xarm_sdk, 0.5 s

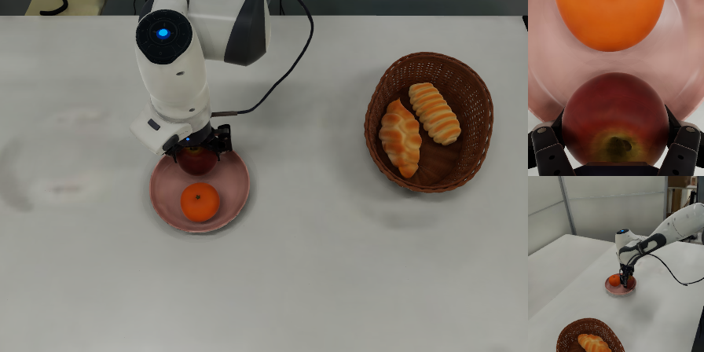R 638 -16 39, -2 -1 -100, 13 -99 0, 79. Camera 997 120 751, -42 0 -91, -6 100 3
arm.set_servo_cartesian([637.5, -15.6, 38.8, 179.8, 1.3, 7.2])
arm.set_gripper_position(753)

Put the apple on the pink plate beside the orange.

arm.set_servo_cartesian([646.6, -12.4, 33.8, 180.2, 0.0, 7.8])
arm.set_gripper_position(850)
